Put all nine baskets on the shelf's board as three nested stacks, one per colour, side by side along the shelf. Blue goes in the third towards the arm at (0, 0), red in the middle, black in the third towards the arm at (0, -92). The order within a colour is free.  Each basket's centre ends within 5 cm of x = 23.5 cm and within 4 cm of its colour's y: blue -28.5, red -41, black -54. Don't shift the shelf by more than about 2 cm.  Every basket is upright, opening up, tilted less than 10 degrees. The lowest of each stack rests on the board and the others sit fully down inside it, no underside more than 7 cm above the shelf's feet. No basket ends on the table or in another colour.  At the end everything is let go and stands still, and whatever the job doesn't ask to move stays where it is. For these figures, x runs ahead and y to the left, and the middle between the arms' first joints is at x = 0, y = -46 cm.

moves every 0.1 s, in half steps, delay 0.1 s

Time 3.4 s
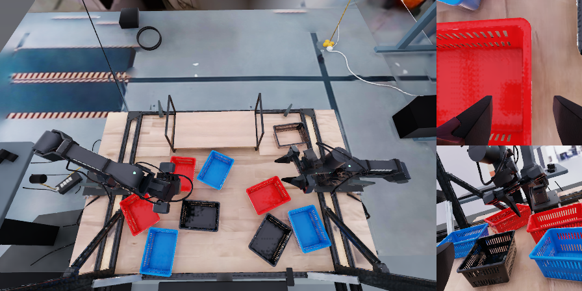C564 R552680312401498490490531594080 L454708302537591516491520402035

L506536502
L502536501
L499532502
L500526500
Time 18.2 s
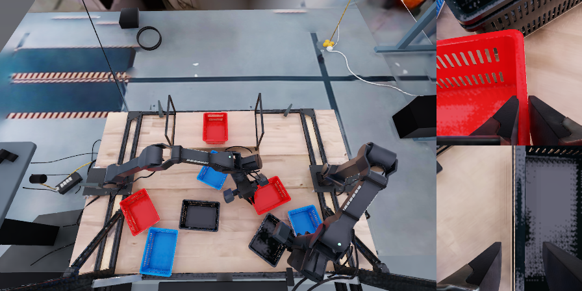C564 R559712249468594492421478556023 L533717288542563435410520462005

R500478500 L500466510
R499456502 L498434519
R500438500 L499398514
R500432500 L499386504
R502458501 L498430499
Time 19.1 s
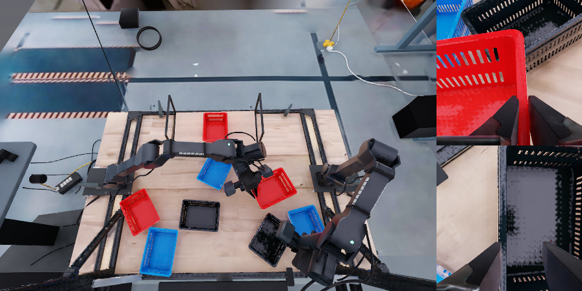C564 R559700249468594492421477556023 L533697290542563435410520461005

hold
R500502507501486498511 L490488517500488500496
R500502513503474500511 L479476534500478500496
R501504518504464498507 L471472546498470499496
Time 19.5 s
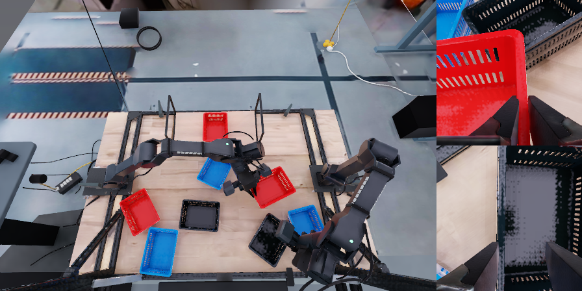C564 R558700249468594491418477552030 L532696292544564437412520458005

R501504518504460498500 L467472550498468499496
R497502520503458500500 L464476555500466500496
R500504520503458500500 L462478557499466502496
R500504520503460500500 L462480557500468500496
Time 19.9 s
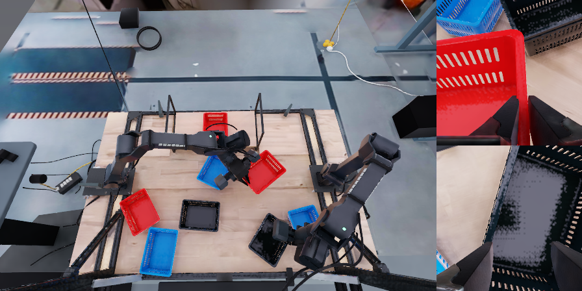C564 R558701254474595484405478524034 L525689304559564450425520437005

R500504523503460500500 L462486557499470502496
R499502522503460500500 L461488558500470500496
R500504523504460501500 L460490560500470500496
R500504523504460501500 L461494558500472500496
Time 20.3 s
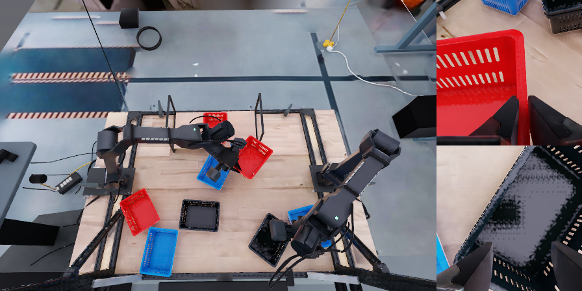C564 R558701258480596480402479500034 L518687314567564462438520424005

R500504523504460501500 L461494558500472500496
R500506523504458501500 L461498558500472500496
R500506523504458501500 L461498561500472500496
R499506522504458501500 L463500562500472500496
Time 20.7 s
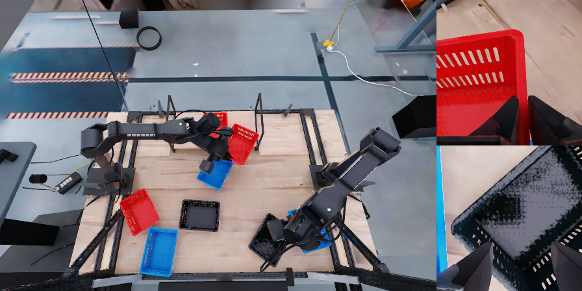C564 R558702262486597478406480472034 L510685326573564476454520414005

R500506520504460501500 L463500562500472500496
R502506521504460501500 L465504564499472502496
R500506520504460501500 L465504564500472500496
R499504512502476501500 L481500538500482500496
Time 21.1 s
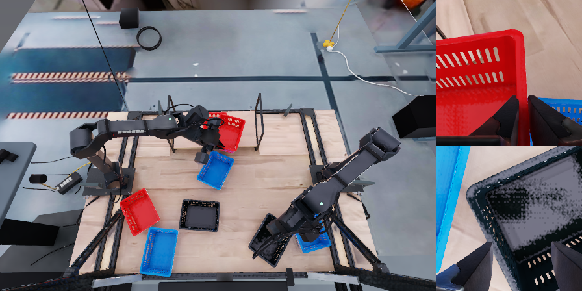C564 R558703266493597477418482446034 L503686339576565491471520406005

R500504510502478501500 L484502535498484499496
R502504511502476501500 L482502537498482499496
R502504511502474501500 L480502543500480500496
R501502506502486501500 L489500524500488500496
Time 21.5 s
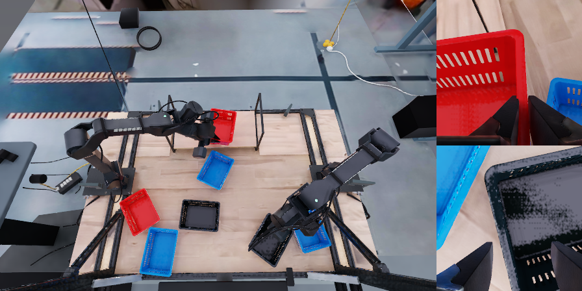C564 R558704269497597477430482431034 L498686348576565502486520403005

R499504504500490500500 L494500518500492500496
R499504504500488500500 L493502520500490500496
R498502506502486501500 L493502522500490500496
R500502503502490501500 L494502518500492500496
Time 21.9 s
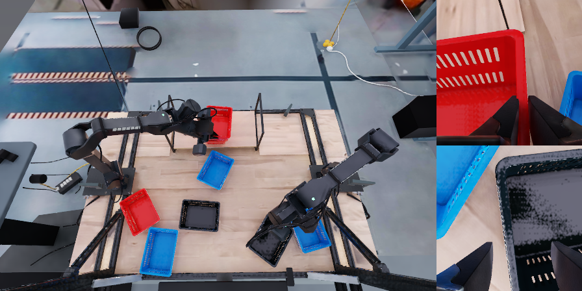C564 R558705270498597478435482426034 L497686351576564506491520402005

R500502503500492500500 L498500513500494500496
R500502503500494500500 L497500510500494500496
R500502503500494500500 L498500509
R500500503500494500500 L497500510500496500496
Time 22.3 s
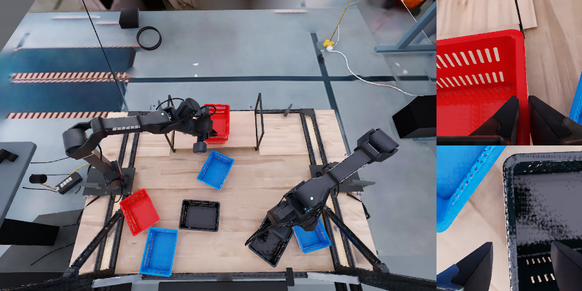C564 R558705270499598478439482423034 L496687354576565509495520402005

R500500503502494501500 L497500510500494500496
R502502501 L498500509
L499500504
hold
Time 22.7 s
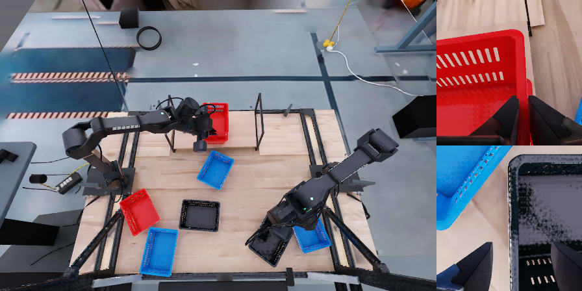C564 R558705271500598478442482421034 L495687356575565512498520402005

hold
hold
R498514499 L502514501500498500496
R495528496 L499526502
R497538498 L500546500
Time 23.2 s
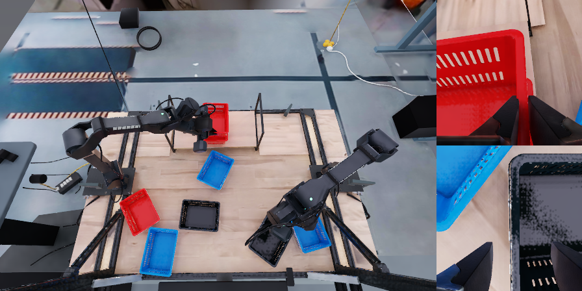C564 R558707271500598478442482421034 L496688356576564512498520402005

R498540499 L500556500
R500534500 L500554500
R501530498 L500546500
R498520499 L502530501
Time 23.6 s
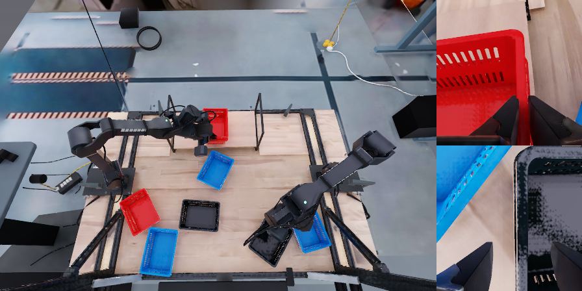C564 R558714270500598479442483421034 L495698356575565512499520402005

R498512499 L500520500
R500504500500498500467 L499510502498500499520
R502502501498500499467 L499504502498500499520
R500500500498500499478 L500500500499500502516
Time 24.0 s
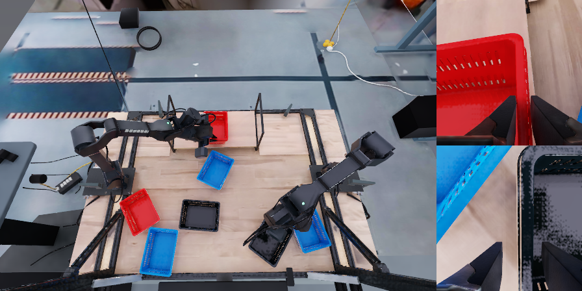C564 R558717270500598478442482421014 L495701356576564512499520402015

R500502500500500500495
R498500499499500502495
R500500500500500500495
hold
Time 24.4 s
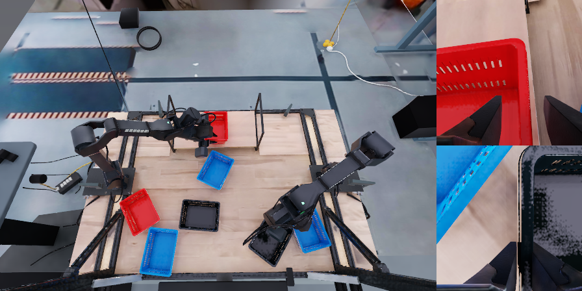C564 R558717270500598478442482421006 L496701356575565512498520402024

R500464500 L498480499
R502430501 L498458499
R502400501 L500438500
R503392502 L500430500
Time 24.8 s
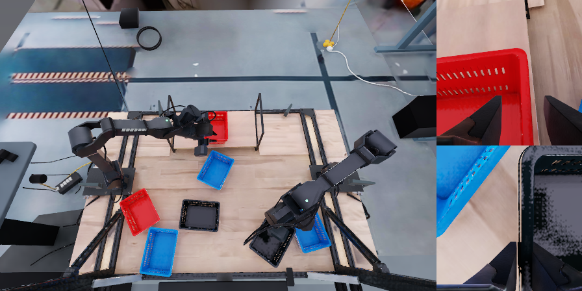C564 R558708271501598478442483421006 L495696356575565512499520402024

R503430500 L500454500
R503476500 L500484500
hold
hold
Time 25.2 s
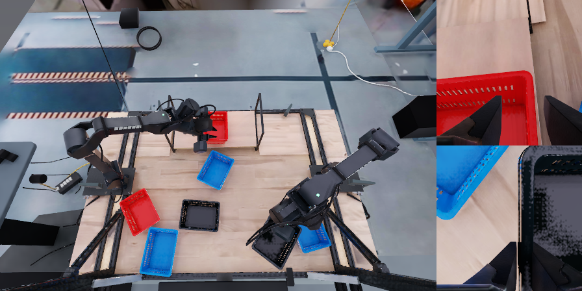C564 R558697270500598478442482421006 L496689356575565512499520402024

hold
R494498515500512500495 L494502488500508500510
R490496530500526500495 L489504474502516501510
R488494543500536500495 L485506464500522503506
R488492546500538500495 L483504460502524504500
R486492545498538499495 L482506457502524504500
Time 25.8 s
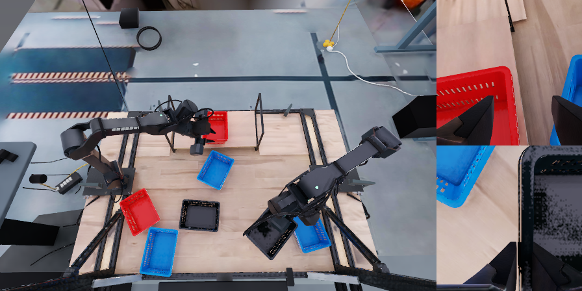C564 R556696277496598479429483432006 L493689351575566504488519403034

R485492546498540499495 L482508457502524504500
R485492546500540500495 L481506458500524503500
R485490546500540500495 L481506458500524503500
R485488544499538502495 L482506457502522504500
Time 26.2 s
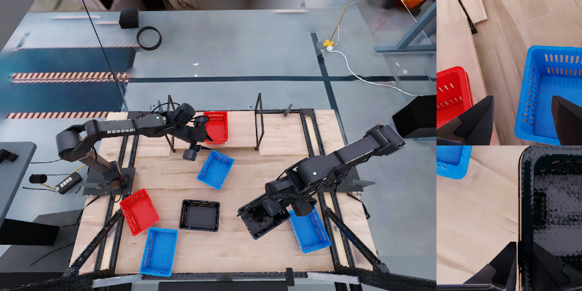C564 R553694287490598481411483457006 L489691342573567490470519407034

R485490544498540499495 L484504458502522504500
R485490544498540499495 L483504460502522501500
R484488545500540500495 L481506458502522501500
R482488544500538500495 L482506457503522502500
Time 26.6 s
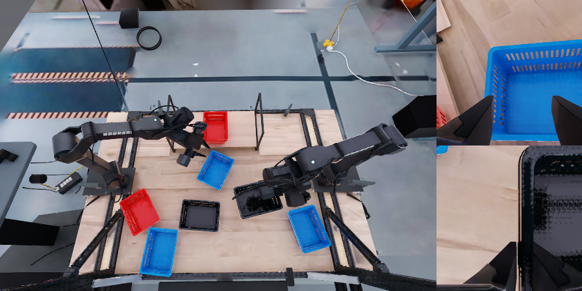C564 R550693294486598483404483480006 L486692334570569481457519412034

R482488544499540502495 L482506457502522504500
R482486541499540502495 L481508458502522504500
R482486541500540500495 L483506460502522501500
R482486541500540500495 L483506460502522501500
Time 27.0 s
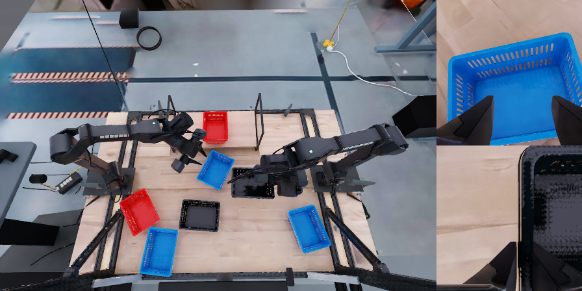C564 R547690303481598488402482507006 L482693326565570472444519419034

R482486541500540500495 L481506458503522502500
R480486540500540500495 L481506458503522502500
R480484540497538500495 L481508458503522502500
R479486542497538500495 L481508458503522502500
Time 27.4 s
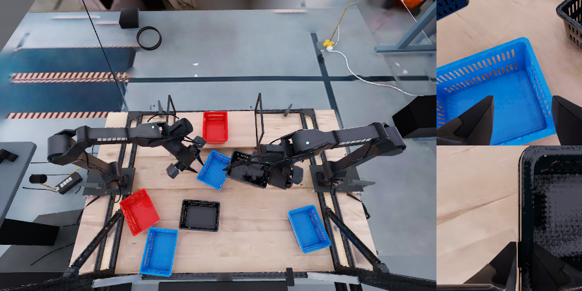C564 R543688311479598494408482534006 L479694318559572463432520429034

R479486542500540500495 L481508458503522502500
R478486539500540500495 L481508458502522501500
R478484539500540500495 L483508460502522501500
R478484539499540502495 L483508460503522502500
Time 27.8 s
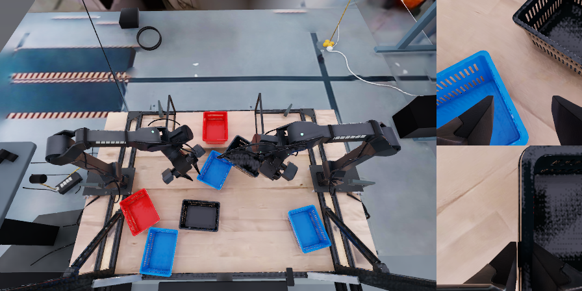C564 R539685319478598500420482558006 L475696309552573456422520441034

R478484539499540502495 L481506458503522502500
R477486540497540500495 L481508458503522502500
R476488539498540499495 L483510460503524500500
R477490540500540500495 L483510460503524500500
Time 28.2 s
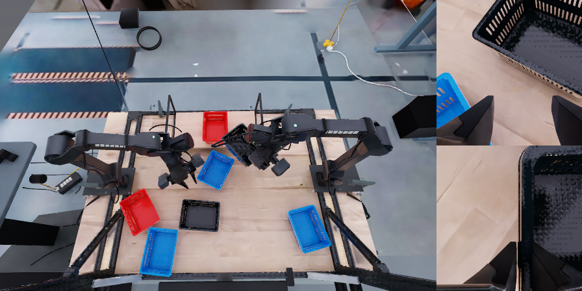C564 R534682327478597505439482578006 L471697301544575450413520454034

R476488539500538500495 L481510458503524502500
R476490542499538502495 L481512458503522502500
R475492544499540502495 L483512460504524501500
R475500546499540502495 L482512461504524501500
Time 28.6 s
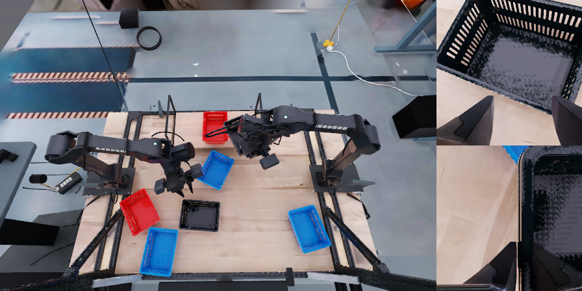C564 R529681336481597512466482592006 L467700292533576444406520471034

R476506552500540500495 L482512461503524500500
R481518556500536500495 L483514462503524500500
R482528557500534500495 L484514461504526501500
R490536550500524500495 L485512464504524501500
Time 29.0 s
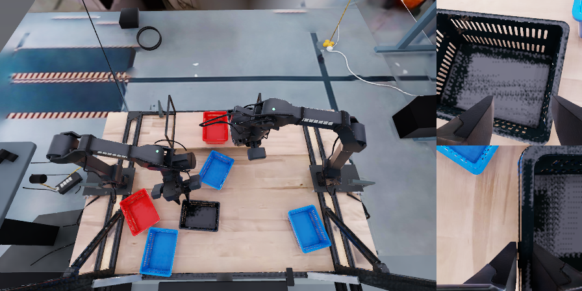C564 R525683345484597516488482598006 L464702285525577441403520485034

R494534541499514502495 L487510470503520500500
R497530530499508502495 L490508480501514498500
R498516516 L494504488501508498500
R500516513 L496504489503508500500
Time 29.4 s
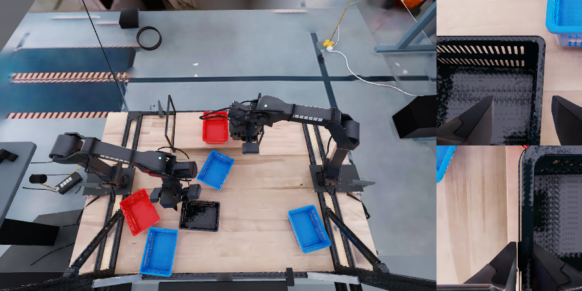C564 R524690353486597518499482598006 L461704280517578440402520498034

R502516511 L496506489502508501500
R502518514 L497506490500508500500
R501512508 L498502493501506498500
R500508507500502500495 L498502493
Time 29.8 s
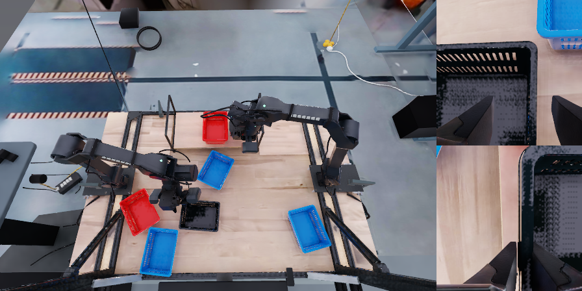C564 R525693355486597518499482598006 L461705278514579440402520503034

R501510506 L499502494501504498500
R501508506 L499502494
R501508506 L499500494500504500500
R501506506 L498502496
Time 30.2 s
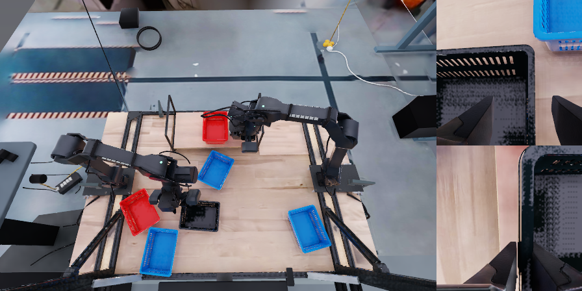C564 R525695356486597518500482598006 L460706277513579440402520505034

R501508506 L498502496500504500500
R500504503 L500502497
hold
hold
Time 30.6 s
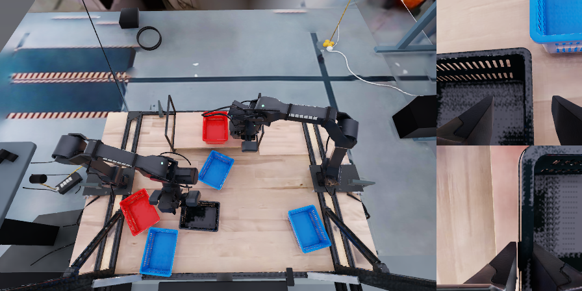C564 R525696357486597518500482598006 L460706276512579440402520507034

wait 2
R498514499 L500512500
R498528499 L500526500
R500536500 L500538500
R499532502 L502542501
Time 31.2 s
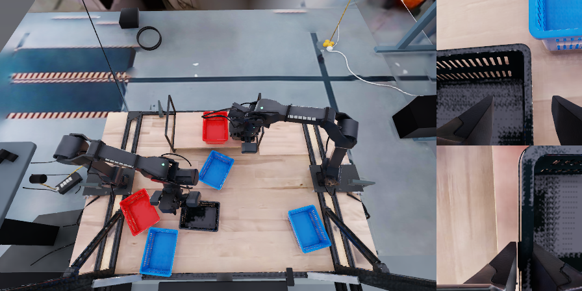C564 R525699357486597518500482598006 L460709276512579440402520507034

R500528500 L499538502
R500524500 L500532500
R500516500 L500522500
R500512500 L500516500
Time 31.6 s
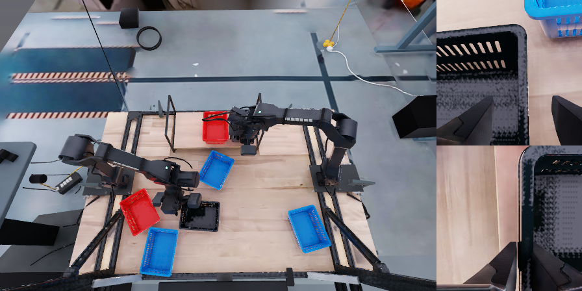C564 R525705357486597518500482598006 L460716276512579440402520507034

R500506500502500501519 L500508500503500500467
R500504500500500500519 L500502500502500501467
R500500500500500500516 L500500500500500500479
hold
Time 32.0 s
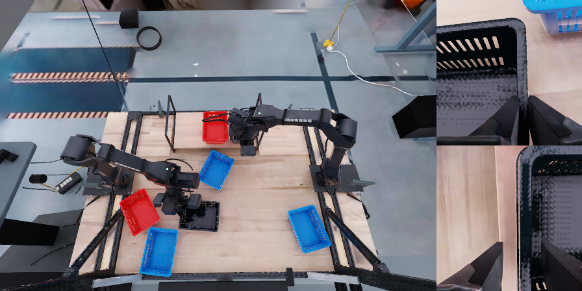C564 R525705357486597518500482598023 L460717276512579440402520508005

hold
hold
hold
R500478500 L499466502
R503458500 L497432500
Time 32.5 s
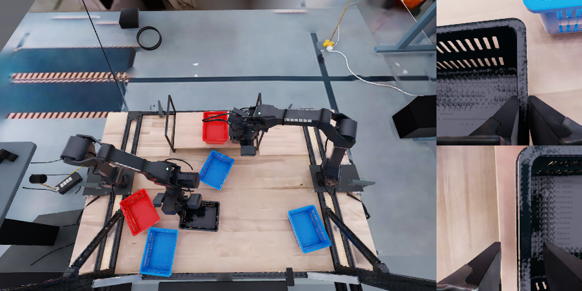C564 R525705357486597518500482598024 L460717276512579440402520508005

R503438500 L500400500
R503432500 L498390499
R501456498 L500430500
R500484500 L500476500
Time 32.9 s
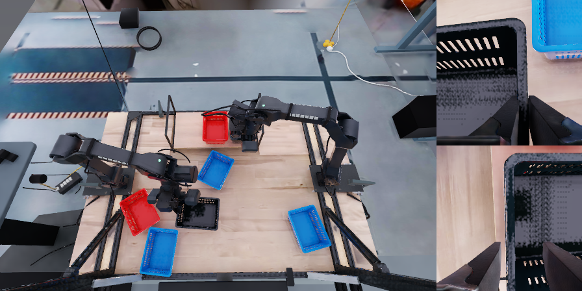C564 R525694357486597518500482598024 L460699276512579440402520507005

hold
hold
hold
R511504478500510497510
R521506458500518497510
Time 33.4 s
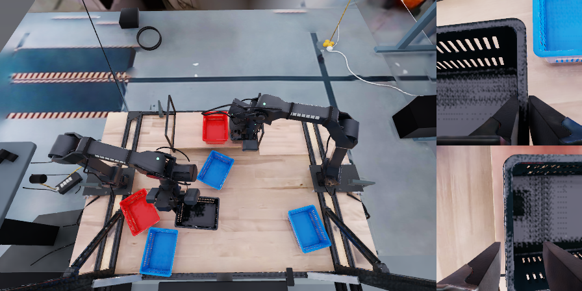C564 R525693357486597518500482598026 L460697276512579440402520507005

R529508442500526497507
R530508437500526497500
R531508436498526499500 L515490516500490500496
R531506436498526499500 L528480533500480500496
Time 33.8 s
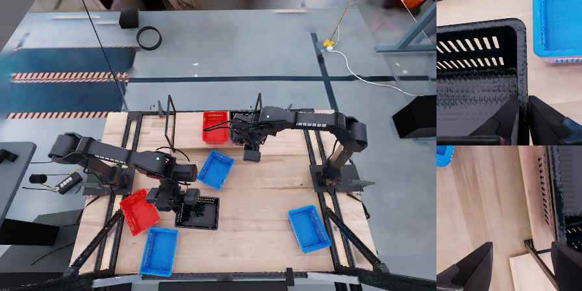C564 R531694345491598520516481597034 L460697277512579440402520507005

R533508437498526496500 L539474544500472500496
R534508435498526496500 L541474548500470500496
R532506434497526498500 L543474552500468500496
R532506434498526499500 L543476552500468500496
